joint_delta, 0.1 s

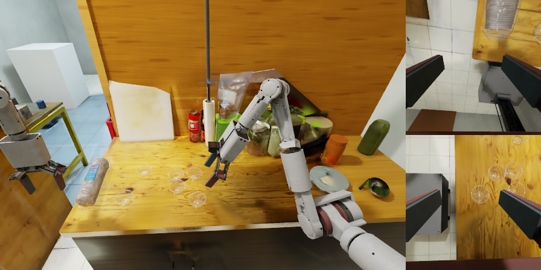R joints 159 -98 -102 -75 46 127 -44, 544 -26 183, 0 46 -89, 100 0 1, 78. L joints -139 -50 123 -109 -70 126 -57, 527 468 147, -7 -1 -100, 15 -99 0, 78. Torso joints 429. Base. Camera 109 0 623, 83 -2 -55, -3 -100 0

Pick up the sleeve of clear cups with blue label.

B509498500
